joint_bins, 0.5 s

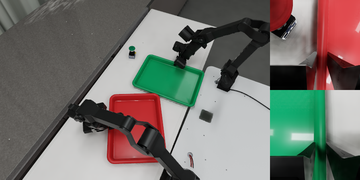R joints -8 81 36 -23 -15 -8, 290 -288 24, 41 20 -89, 8 -98 -18, 14. L joints 0 130 109 -77 23 57, 408 223 25, -12 -38 -92, -80 -50 32, 12. Camera 122 497 874, 28 -49 -83, -87 -49 0

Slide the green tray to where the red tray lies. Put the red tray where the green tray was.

128 128 128 128 128 128 0 130 118 128 123 128 128 0
